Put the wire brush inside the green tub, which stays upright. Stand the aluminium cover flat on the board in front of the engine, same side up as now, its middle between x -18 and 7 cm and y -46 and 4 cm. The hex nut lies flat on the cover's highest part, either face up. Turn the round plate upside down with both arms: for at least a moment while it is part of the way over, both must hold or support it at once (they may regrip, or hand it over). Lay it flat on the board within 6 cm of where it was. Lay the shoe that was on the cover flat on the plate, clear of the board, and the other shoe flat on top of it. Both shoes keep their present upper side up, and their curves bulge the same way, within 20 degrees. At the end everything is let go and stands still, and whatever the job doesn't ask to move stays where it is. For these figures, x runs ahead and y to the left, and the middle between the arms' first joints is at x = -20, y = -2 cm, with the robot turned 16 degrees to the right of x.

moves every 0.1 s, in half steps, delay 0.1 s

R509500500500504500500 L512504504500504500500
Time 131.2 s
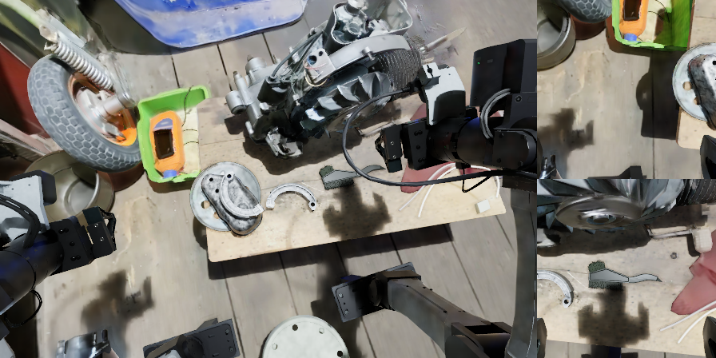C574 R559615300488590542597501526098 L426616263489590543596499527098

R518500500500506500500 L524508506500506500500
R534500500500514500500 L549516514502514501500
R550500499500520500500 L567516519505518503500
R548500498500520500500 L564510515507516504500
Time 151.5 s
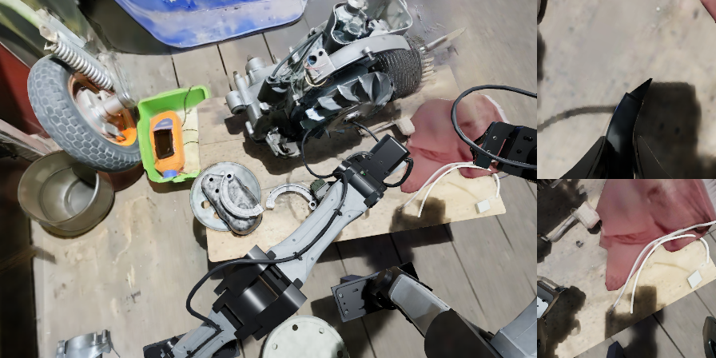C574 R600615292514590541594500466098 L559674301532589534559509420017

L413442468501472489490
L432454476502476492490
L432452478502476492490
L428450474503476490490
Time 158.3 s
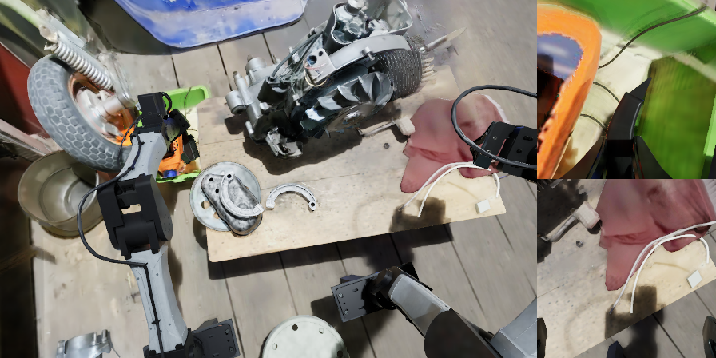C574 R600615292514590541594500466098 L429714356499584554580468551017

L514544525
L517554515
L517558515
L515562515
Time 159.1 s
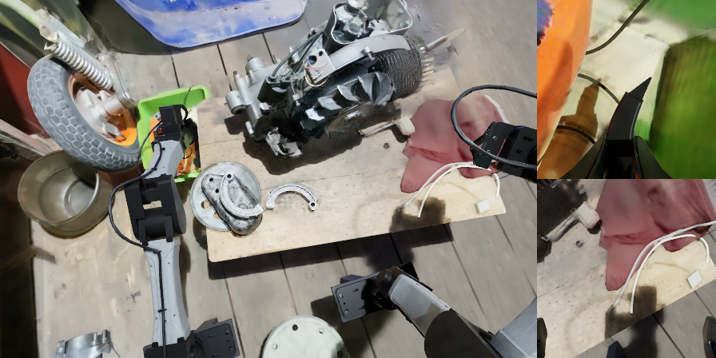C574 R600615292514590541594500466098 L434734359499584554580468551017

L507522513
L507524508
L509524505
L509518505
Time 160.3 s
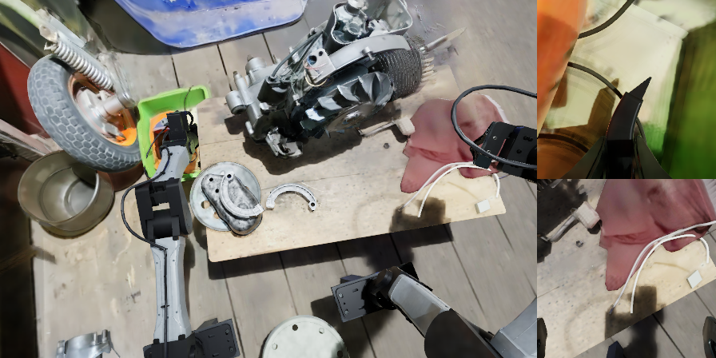C574 R600615292514590541594500466098 L435744359498584555580468551019

L503496506502500501515
L504496505
L504498505
L503504499
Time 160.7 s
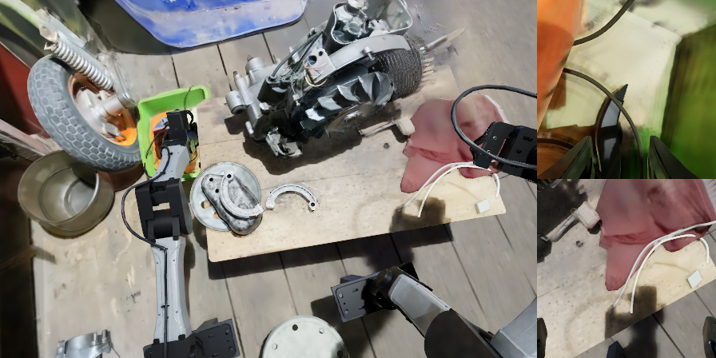C574 R600615292514590541594500466098 L435743360498583556580468550036

hold
L499504497
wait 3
R487504500500496500500 L496490498
R473508500500494500500 L495476497
R447516497498488499500 L491450495
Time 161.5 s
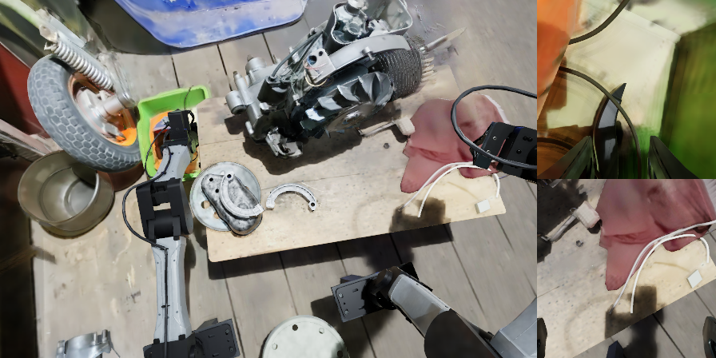C574 R599615291514590541594501467098 L435743360498583556580468551036

R427520498498482499500 L488426494
R427522498498484499500 L486396506
R428524499498486499500 L482366518511500501500
R427526498498486499500 L479362514511500501500
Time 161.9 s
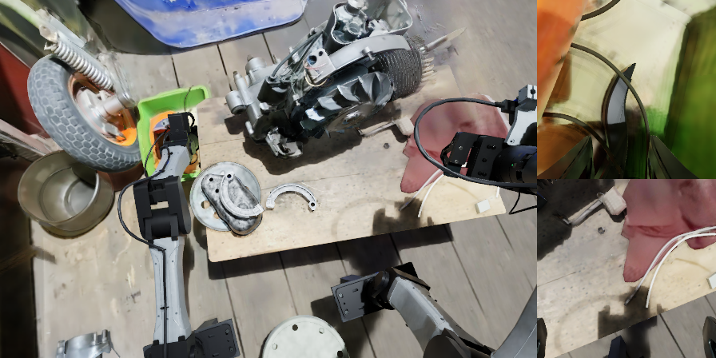C574 R587618291509590542598500478098 L436741357498585552580470552036

R422528498497486501500 L477372501509500500500
R445520498498492499500 L477404497
R446520499498494499500 L477408488
R437524499498492499500 L478402477
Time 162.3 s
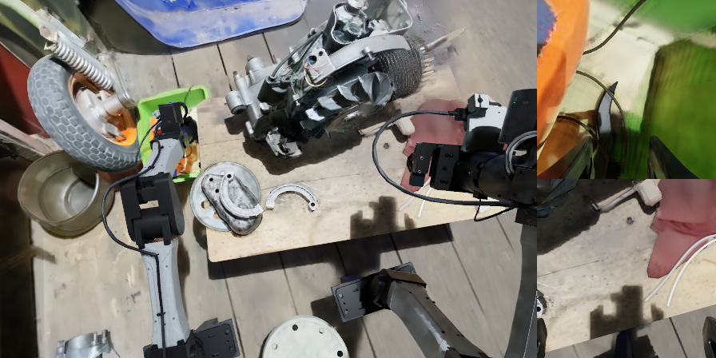C574 R575622290505591541599500489098 L434727357498584554580469552036

R425528497497488501500 L478386473
R446520499498494499500 L478390486508502502500
R446520499498494499500 L480388483508502502500
R437524499498492499500 L482396466
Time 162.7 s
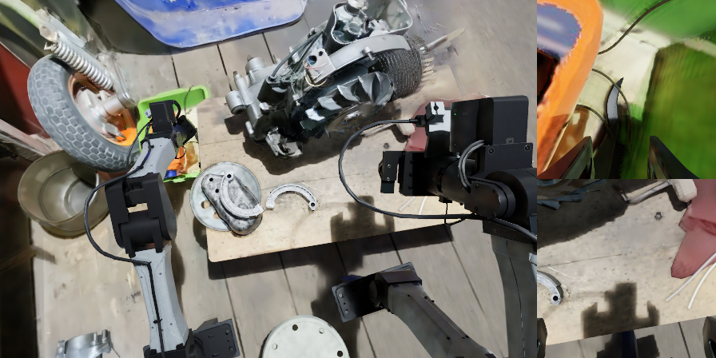C574 R563625290500591540600500499098 L432718353497584554579469553036

R425528497498488499500 L481396454
R446522499498494499500 L482406466
R446522499498494499500 L485404463504504500500
R436526501497492496500 L490408450503506499500
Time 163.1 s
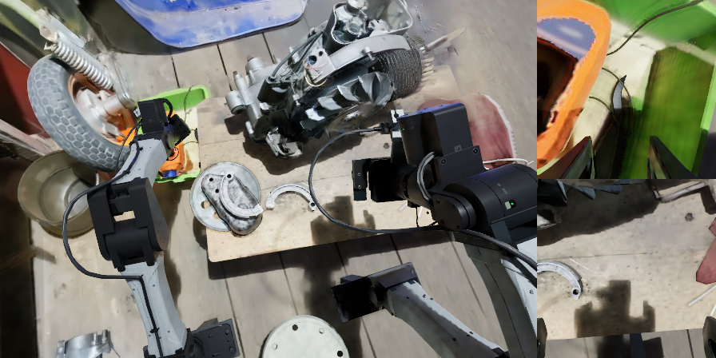C574 R552628289496592540600500508098 L430707348496584554579470553036

R423534501495486497500 L491406439500508500500
R444530503496492498500 L492416455503506499500
R444528500496492498500 L494416452504508502500
R435528500497490496500 L499424436501510503500
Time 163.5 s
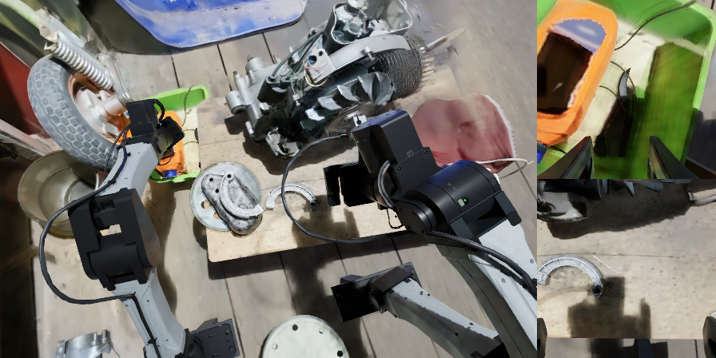C574 R540632288493592538598500518098 L429698341495584554580471552036

R421532500496486495500 L501422424498510504500
R444530500496492495500 L498428443501508503500
R442528499497490496500 L501430442500510504496
R433526499499488497500 L504438428497510505500
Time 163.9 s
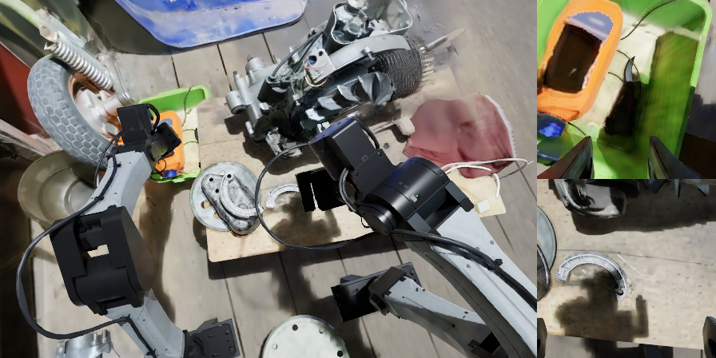C574 R529635288490593536596500526098 L429690332495585552582474551035

R420534497497484496500 L507438413494512508500
R442528499497490496500 L501444433498510508500
R439524500499488497500 L500442435500510509500
R429520502501486498500 L502448422495510509500
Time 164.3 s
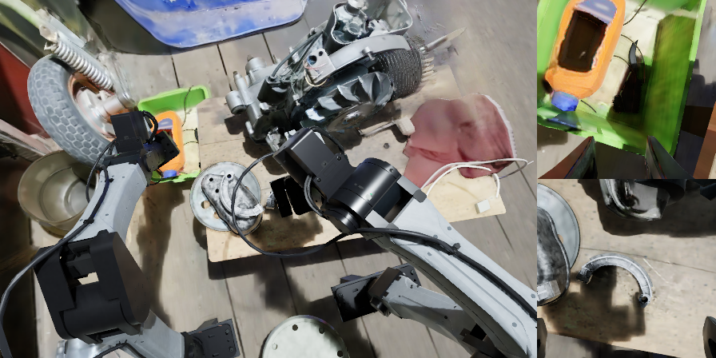C574 R518640287488593534594500535098 L432683323496587550585477547032

R414524500499482497500 L502446409493510510500
R434514502500488500500 L498450431497508510500
R431512502502486501500 L498450431499508511494
R420510501501484503500 L499454420496508512494
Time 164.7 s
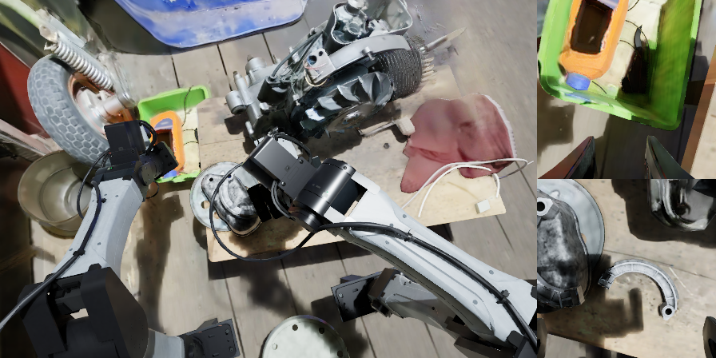C574 R508644286487594531590499543098 L433678314495588547588481544032

R406516498499480502500 L503454407492508511500
R428516499499484502500 L500456430497508510500
R428516496499484502500 L500458430497508510500
R417514495499480502500 L504462419494510511500
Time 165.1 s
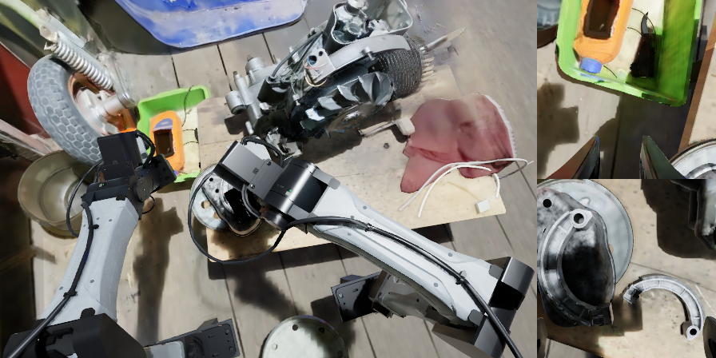C574 R497647286484594529587499550098 L434671303493589545590486541027

R404520493498476504500 L506460406492510511500
R425518493497480501500 L501462428496508512500
R441526492497484501500 L502466436497508510494
R451530495498486504500 L504476437495508509494
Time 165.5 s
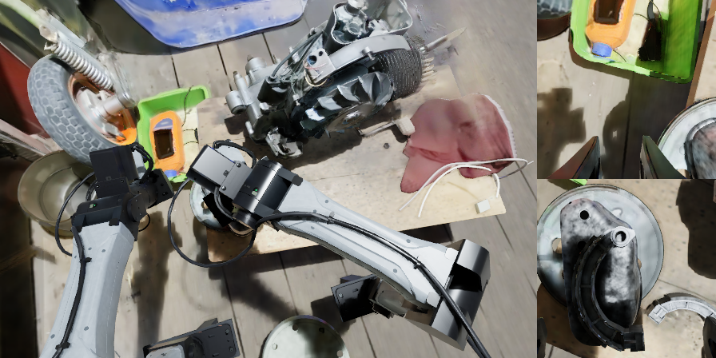C574 R486651286482594527582499557098 L435665293490590543592492538025

R456536493499488502500 L506480436494508508500
R467540490496488498500 L504480445496506507500
R472542488495490497500 L504484450497506505500
R479540489495492497500 L503490454495504504500
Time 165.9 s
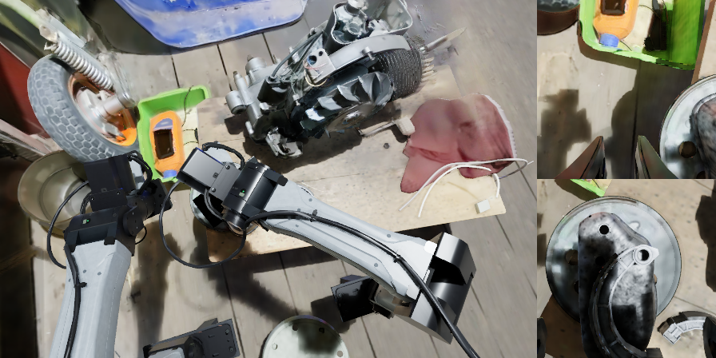C574 R480654287478594528580501560098 L435661286489591541593495536021

R485540485496492495500 L503492459495504504500
R490538486496494495500 L502494462497504505500
R493538487496494495500 L503494463498504504500
R493540487496494495500 L504494462496504503500
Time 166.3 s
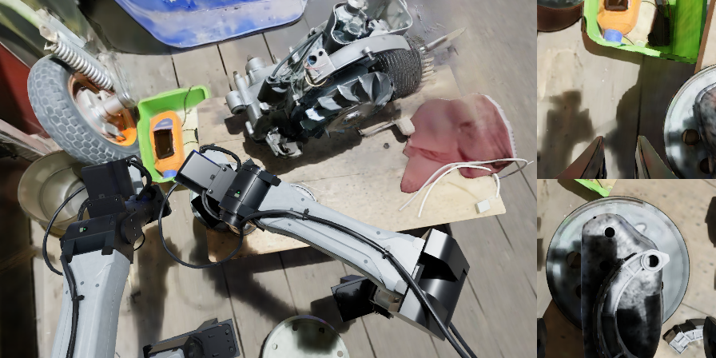C574 R479657287478594527579501561098 L436660283487591540593497536021

R495538488496494495500 L504494462496504503500
R496534487496494495500 L503498468
R496528487496496495500 L502500474
R495522488496496495500 L502502474
